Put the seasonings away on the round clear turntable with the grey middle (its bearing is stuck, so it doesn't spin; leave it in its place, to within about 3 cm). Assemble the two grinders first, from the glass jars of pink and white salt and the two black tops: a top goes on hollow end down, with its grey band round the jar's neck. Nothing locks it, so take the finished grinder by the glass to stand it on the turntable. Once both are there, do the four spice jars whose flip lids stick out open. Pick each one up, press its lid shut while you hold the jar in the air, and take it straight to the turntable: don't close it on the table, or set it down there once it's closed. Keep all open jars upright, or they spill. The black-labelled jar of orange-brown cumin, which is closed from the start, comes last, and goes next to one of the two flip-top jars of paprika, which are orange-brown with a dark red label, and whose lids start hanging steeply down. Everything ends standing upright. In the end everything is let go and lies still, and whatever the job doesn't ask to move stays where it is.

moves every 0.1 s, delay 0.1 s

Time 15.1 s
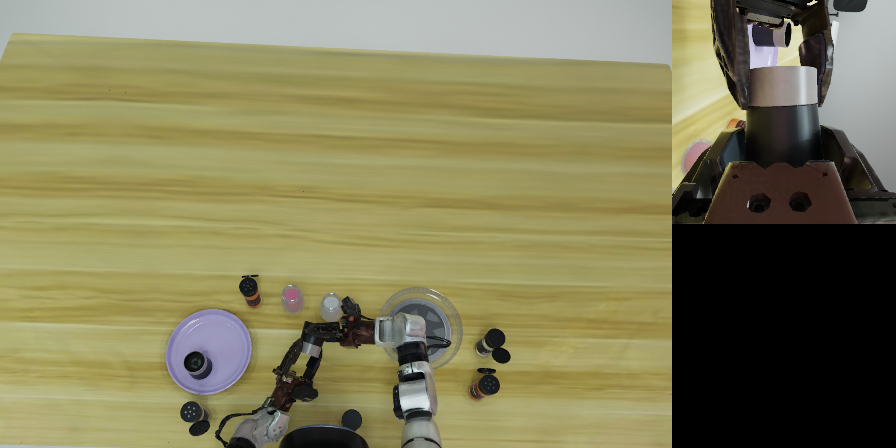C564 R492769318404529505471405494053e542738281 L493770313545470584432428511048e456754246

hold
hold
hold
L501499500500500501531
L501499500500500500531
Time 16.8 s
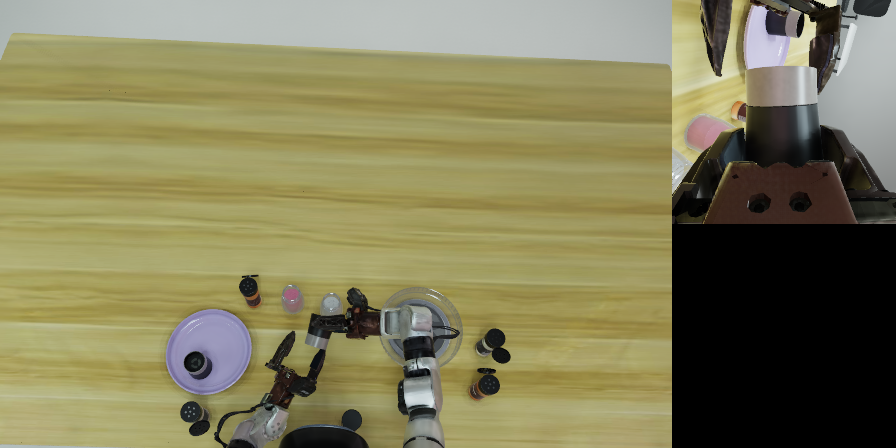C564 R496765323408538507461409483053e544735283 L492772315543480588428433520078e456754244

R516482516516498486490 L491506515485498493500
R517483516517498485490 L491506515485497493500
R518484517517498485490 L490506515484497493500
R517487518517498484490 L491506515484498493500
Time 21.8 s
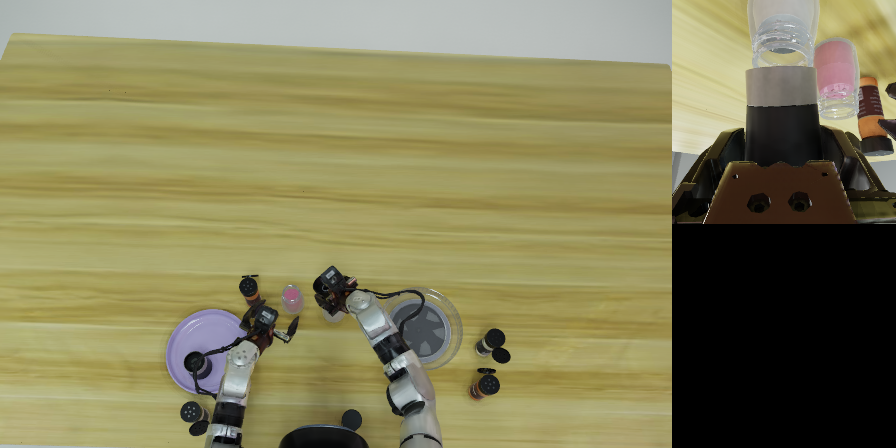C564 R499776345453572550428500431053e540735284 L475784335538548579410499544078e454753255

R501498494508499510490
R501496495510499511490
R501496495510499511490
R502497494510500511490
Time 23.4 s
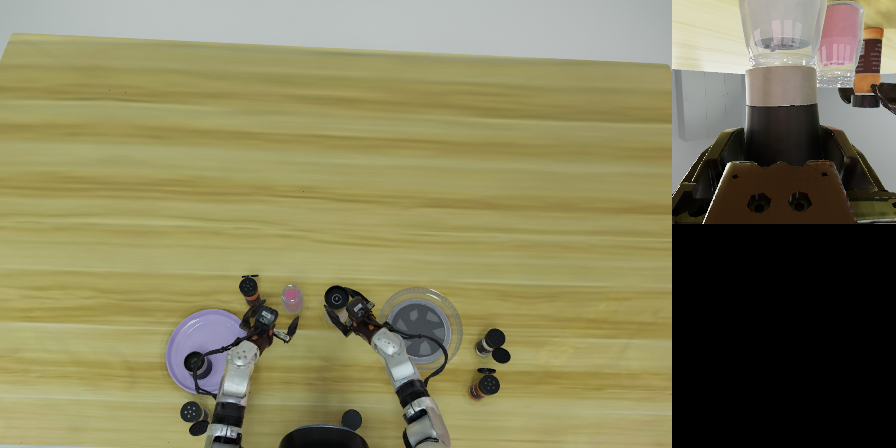C564 R504776340434528570428501431053e548748267 L475784335538548579410499544078e454753255

R500504497
R499504497
R499504497
R500504498
R500504498
R500504498
R500504498
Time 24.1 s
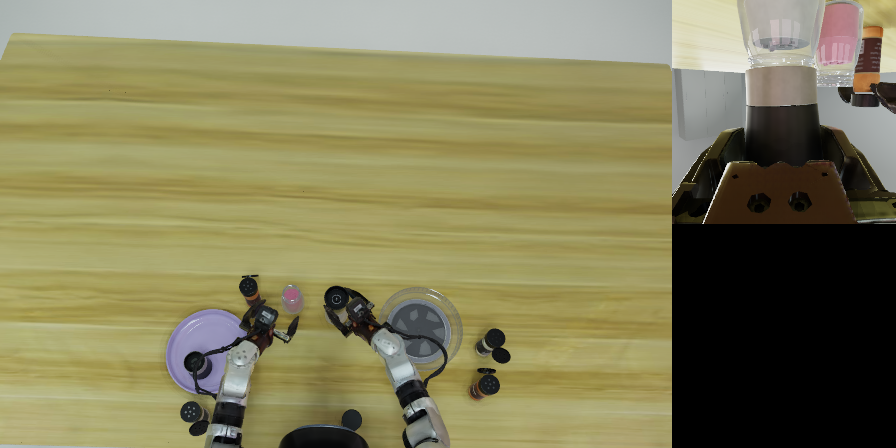C564 R504776340434527570428500431053e548748267 L475784335538548579410499544078e454753255

R500503499
R500503499
R500503499499500499527
R500502499499500499527
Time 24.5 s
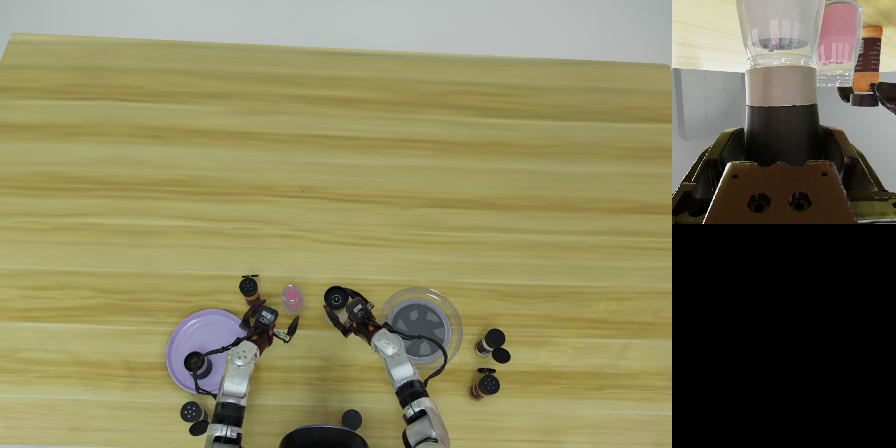C564 R504776340434528569428500431055e548748267 L475784335538548579410499544078e454753255

R500501500500500500522
R499492503503499501505
R499492504503499501500
R499493503
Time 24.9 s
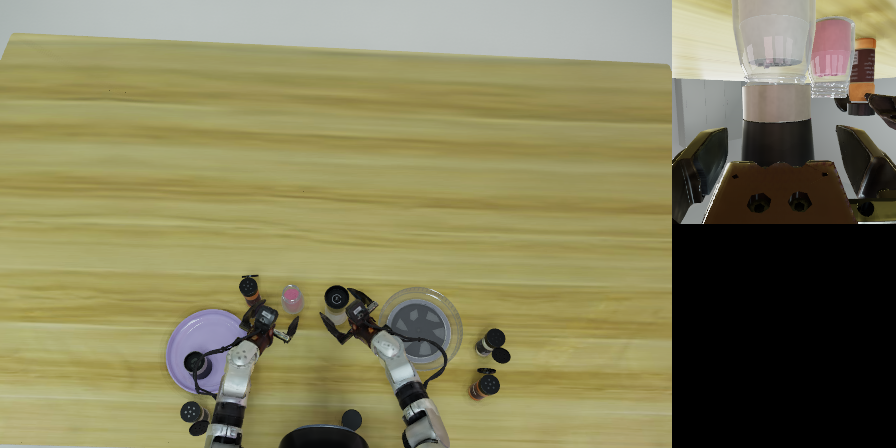C564 R504778339433530568428499430078e548748266 L475784335538548579410499544078e454753255

R500495503
R500497501
R501499501
R501511502499506499500
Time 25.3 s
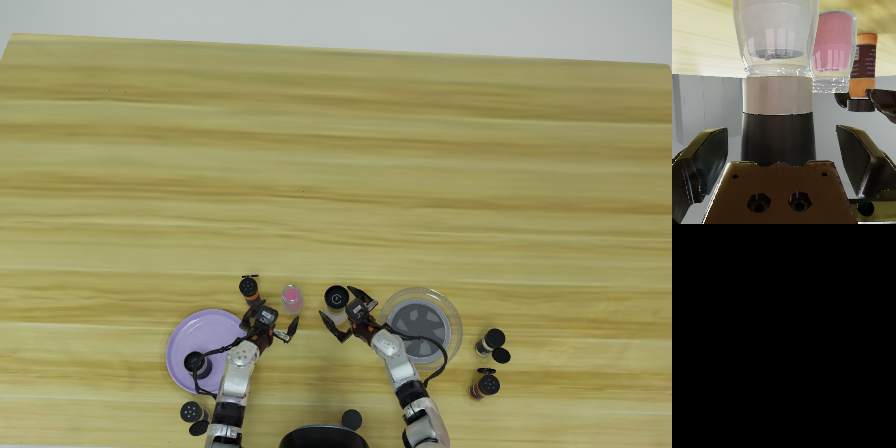C564 R503777339433529568428500430078e547748267 L475784335538548579410499544078e454753255

R502522504497511497500
R502522502496510497500
R502522500496509496500
R502521500496509497500
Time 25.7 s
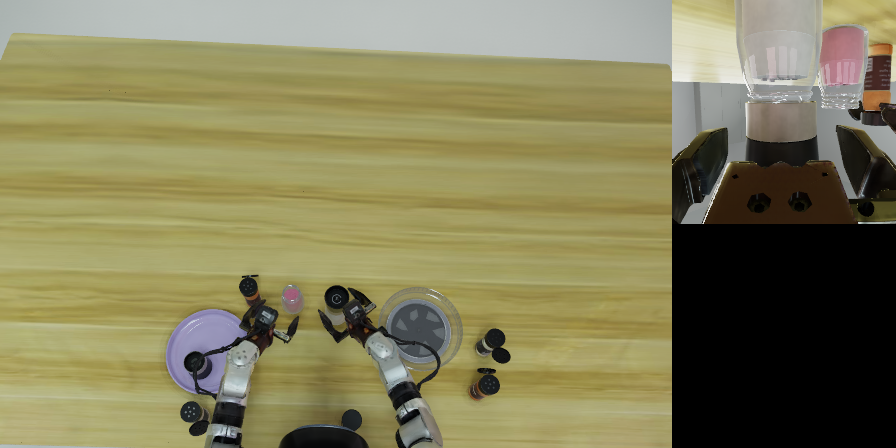C564 R504782341441532574422499438078e544749267 L475784335538548579410499544078e454753255

R501523499496508497500
R500519499497507497500
R501512500498504497500
R500509499498503498500
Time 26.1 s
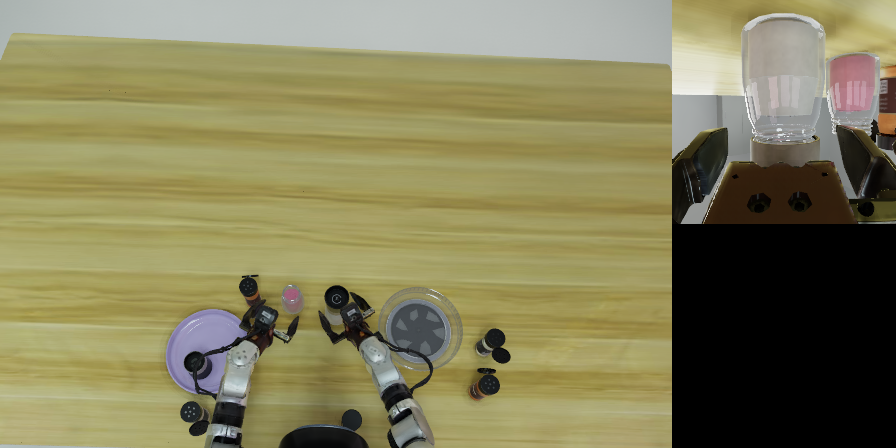C564 R504788341449536578416499446078e541749267 L475784335538548579410499544078e454753255

R498509498498503499500
R499511498498504498500
R499510498499504498500
R499510498499504498500
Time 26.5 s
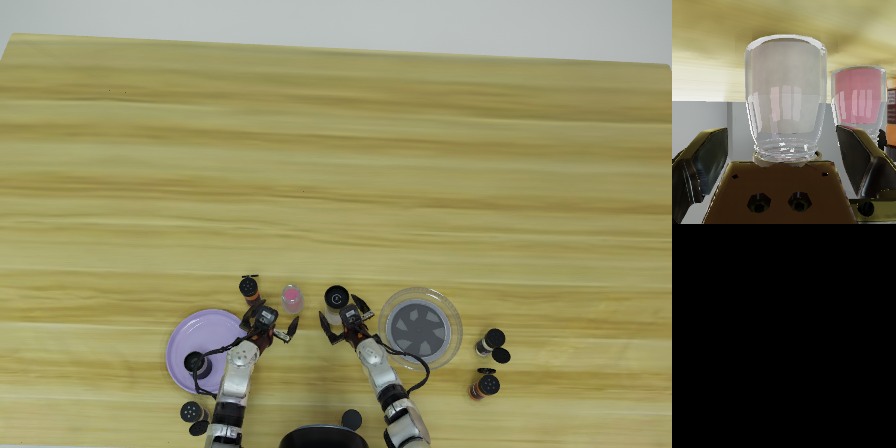C564 R505791341454539580413500450078e539750267 L475784335538548579410499544078e454753255

R499508498499503499500
R498505498
R498503498
R497502498
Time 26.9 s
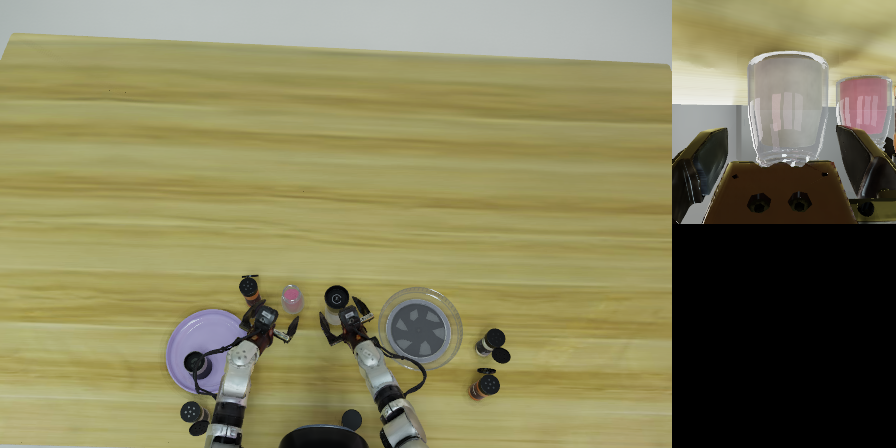C564 R505793341457540581411500454078e538750268 L475784335538548579410499544078e454753255

R497502498
R497501498
R498501499
R498501499
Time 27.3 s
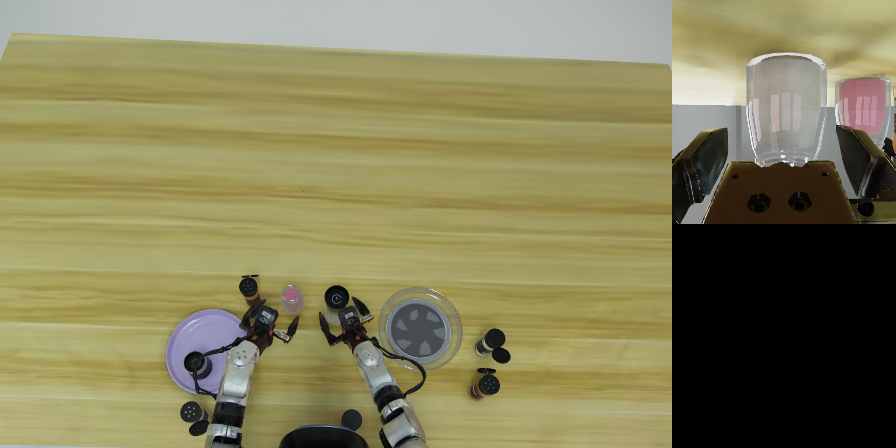C564 R505793341457540581411500454078e537750268 L475784335538548579410499544078e454753255

R499501499
hold
hold
hold
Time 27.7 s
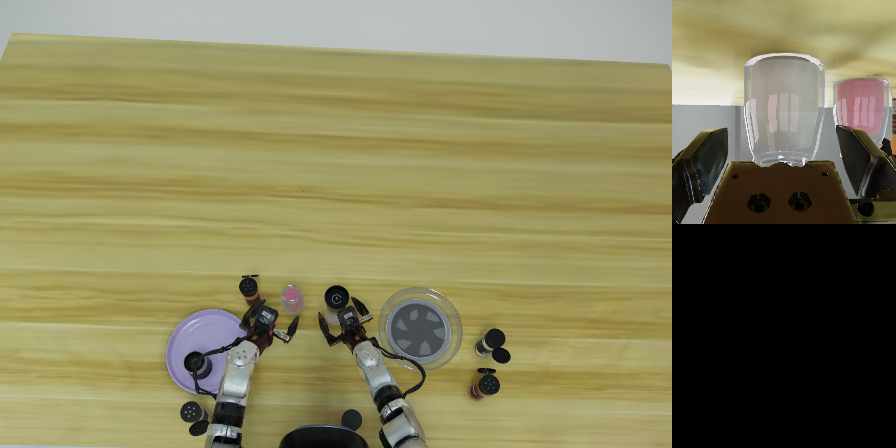C564 R505793341457540581412500453078e537749268 L475784335538548579410499544078e454753255

hold
R500501499500500500460
R500501499499500500460
R500501500500500500460
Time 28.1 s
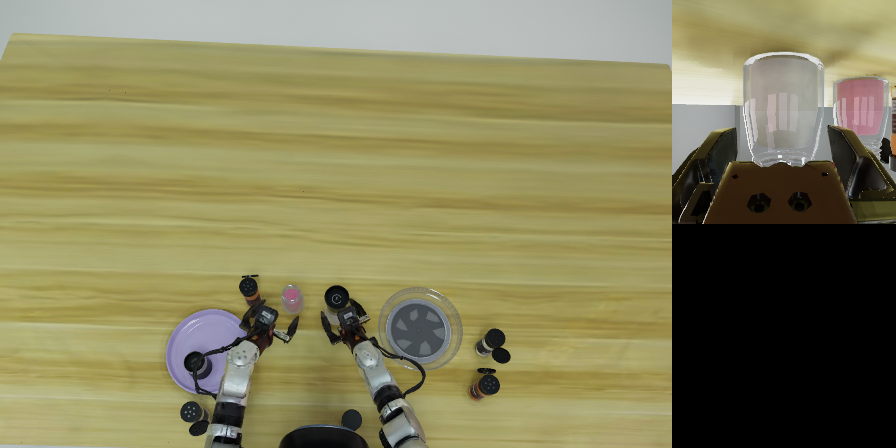C564 R504793341457540581412500453057e537749268 L475784335538548579410499544078e454753255

R500501499500500500460
R502501500500500499460
R501501500499500499460
R499500499
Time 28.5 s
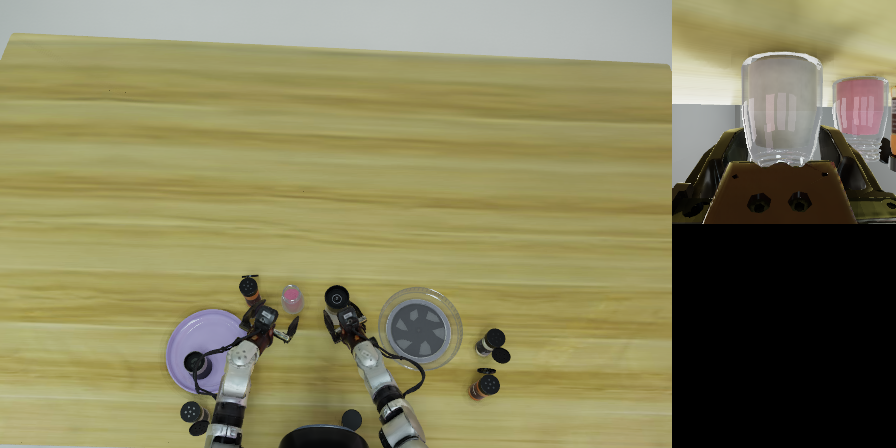C564 R504793341457540581412500453049e537750268 L475784335538548579410499544078e454753255

R499500499
hold
hold
R505486503
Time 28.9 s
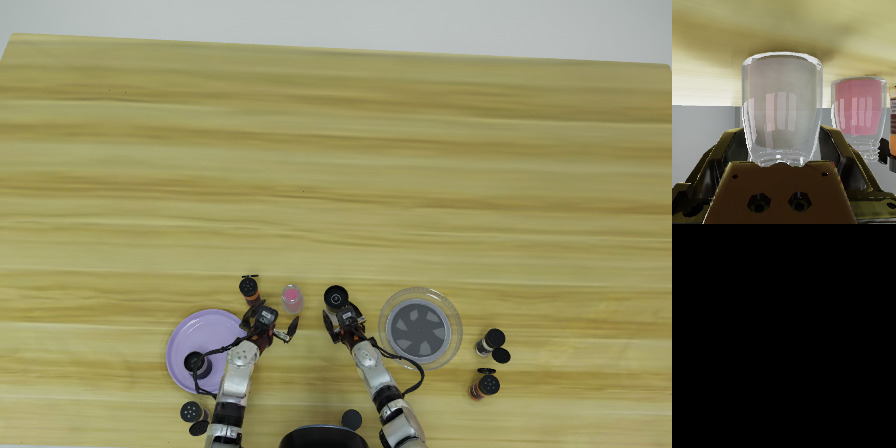C564 R504793340457540581412500453049e538750267 L475784335538548579410499544078e454753255

R510472505
R520467512501506501490
R523465519503511504490
R527472520503513504490
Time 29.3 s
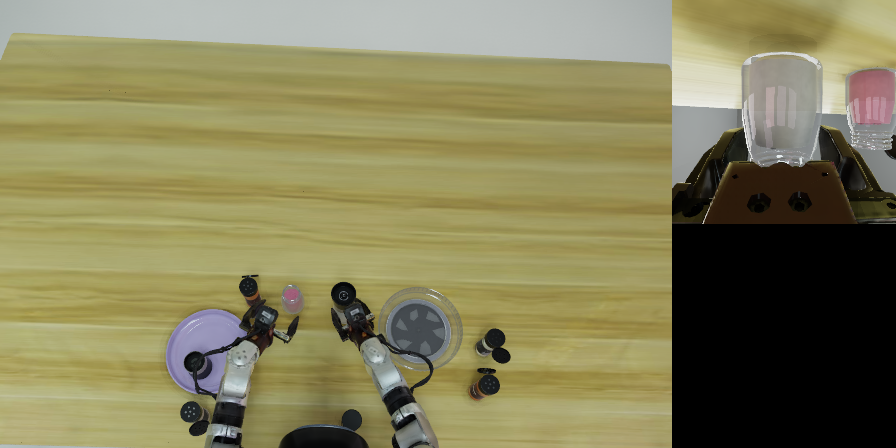C564 R510788341460543581411502455049e543750265 L475784335538548579410499544078e454753255

R534478514503515503490
R538480509503515502490
R538481507503515502490
R539480504504515502490
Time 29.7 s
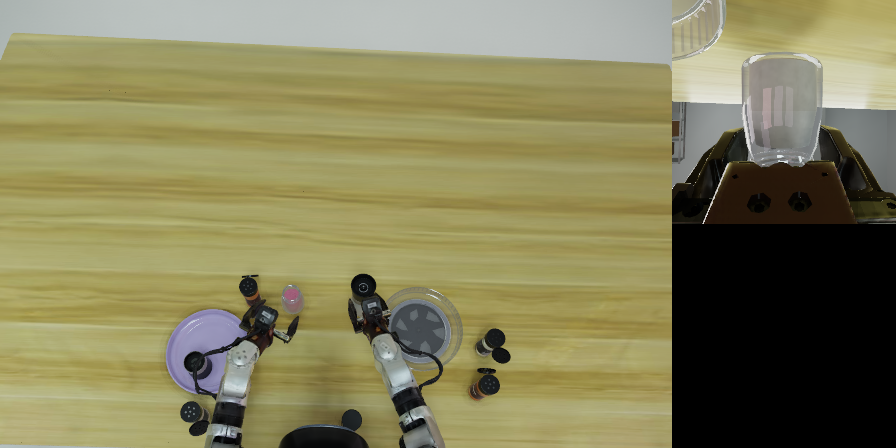C564 R521784344474543586404501470049e547750263 L475784335538548579410499544078e454753255

R539482500504515502490
R539483498504515502490
R536491499504514502490
R532498499504513502490
